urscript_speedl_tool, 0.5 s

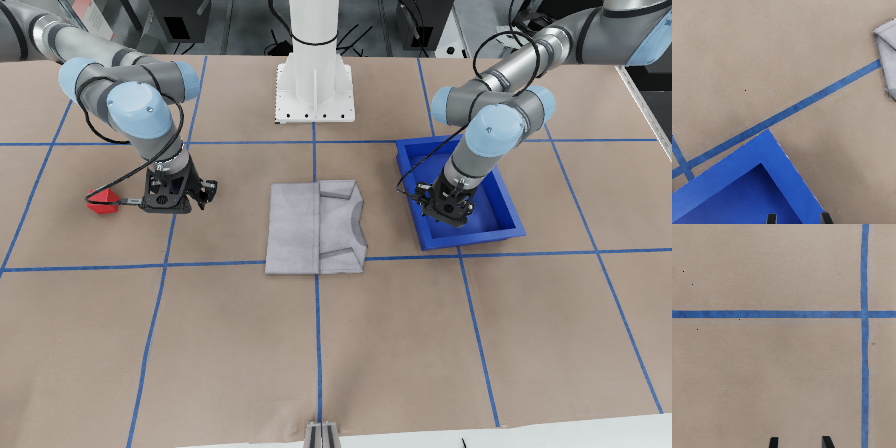R -309 673 350, -10 100 0, -99 -10 -4, 34. L 275 681 341, 0 100 0, -90 0 44, 34. Camera 803, 4 91 41, 100 -5 0

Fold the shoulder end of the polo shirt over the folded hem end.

speedl(in_tool([0.001, 0.225, -0.024, 0.11, 0.00, 0.00]), a=5) # right
rq_move(156) # right
speedl(in_tool([0.032, 0.212, 0.052, 0.00, -0.01, -1.04]), a=5) # left
rq_move(156) # left
